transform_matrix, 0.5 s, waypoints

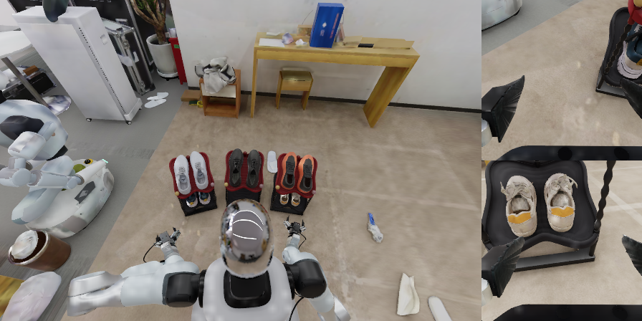R 444 -399 209, 89 -37 -27, -39 -92 -2, 93. L 358 449 340, 78 41 -47, 46 -89 0, 93. Camera -128 24 1557, 64 -4 -77, -7 -100 0
right matrix: 0.243 -0.388 0.889 0.444 -0.127 -0.921 -0.367 -0.399 0.962 -0.024 -0.274 0.209; gripper: 0.093
left matrix: 0.416 0.463 0.782 0.358 0.214 -0.886 0.410 0.449 0.884 -0.003 -0.468 0.340; gripper: 0.093

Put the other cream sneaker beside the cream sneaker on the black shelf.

right matrix: 0.311 -0.594 0.742 0.353 -0.250 -0.804 -0.539 -0.520 0.917 -0.017 -0.399 0.284; gripper: 0.094
left matrix: 0.418 0.464 0.781 0.358 0.214 -0.886 0.412 0.449 0.883 -0.004 -0.469 0.340
